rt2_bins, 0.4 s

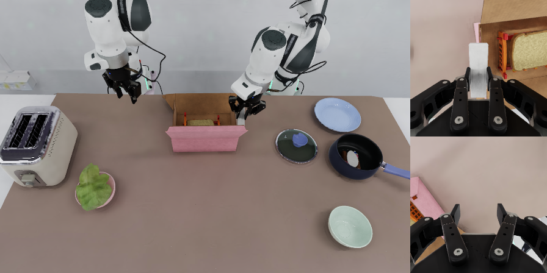R 385 -309 204, 0 -1 -100, -44 -90 1, 60. L 414 117 146, -4 -12 -99, -7 -99 13, 28. Camera 1052 -32 900, -58 1 -81, 0 100 2

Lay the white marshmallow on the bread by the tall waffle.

0 128 129 128 128 128 128 80 123 90 128 122 127 131 255
